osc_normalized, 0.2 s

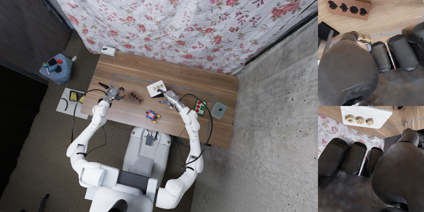R 580 -21 293, 0 61 -79, -90 -35 -27, 65, tips -34 -133 237, -33 -212 235, 0 -139 141, 17 -145 132, 34 -150 121. L 560 292 179, 14 -32 -94, 88 48 -3, 24, tips -40 152 233, -40 186 233, -8 139 139, 10 147 132, 30 150 125. Camera 310 -83 1305, 19 5 -98, 25 -97 0

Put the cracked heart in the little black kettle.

[0.043, 0.004, 0.003, -0.055, -0.010, 0.017, -0.36, 0.000, 0.000, 0.000, 0.000, 0.000, 0.000, 0.000, 0.000, 0.000, 0.000, 0.000, 0.000, 0.000, 0.000, 0.000, -0.050, 0.114, -0.033, 0.005, 0.002, 0.057, 1.00, 0.000, 0.000, 0.000, 0.000, 0.000, 0.000, 0.000, 0.000, 0.000, 0.000, 0.000, 0.000, 0.000, 0.000, 0.000]
